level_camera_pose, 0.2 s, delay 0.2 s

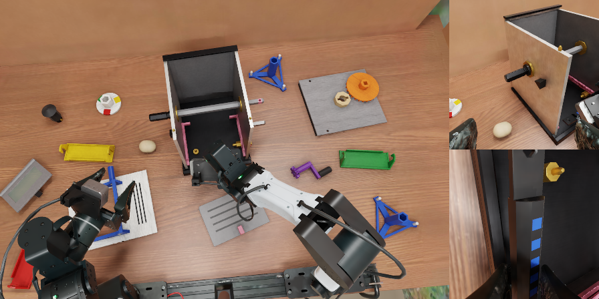R -17 894 282, -23 83 50, -5 -53 85, 18. L -235 675 174, 37 24 90, 92 4 -39, 69. Camera 947, -1 94 34, 100 1 0
R496723320477583550495447585018 L441669293537524590592504461069

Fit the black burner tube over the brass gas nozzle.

R493721326475581553497445583000 L441669293537524590592504461070
